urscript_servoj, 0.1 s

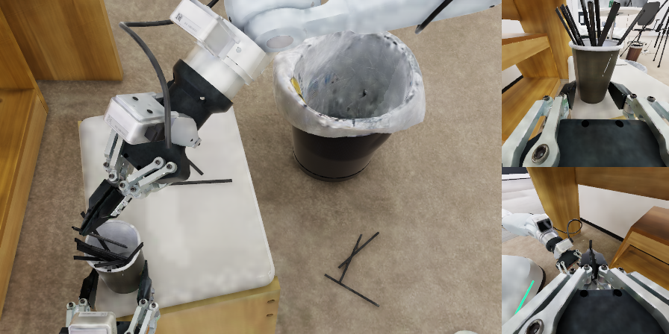R joints 42 48 -77 99 78 -8 -41, 431 107 593, -7 90 -44, 100 9 1, 3. L joints 81 -58 -30 -126 -24 19 24, 434 95 455, 75 -62 -23, -64 -77 0, 56. Camera 130 149 1138, 39 -33 -86, -64 -77 0
servoj([0.7291, 0.8406, -1.3353, 1.7286, 1.3654, -0.1346, -0.7103]) # right
rq_move(248) # right
servoj([1.4197, -1.0067, -0.5244, -2.2066, -0.4271, 0.3246, 0.4117]) # left
rq_move(114) # left

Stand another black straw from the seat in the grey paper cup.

servoj([0.6741, 0.8469, -1.3668, 1.7164, 1.3264, -0.0852, -0.6937]) # right
rq_move(255) # right
rq_move(127) # left
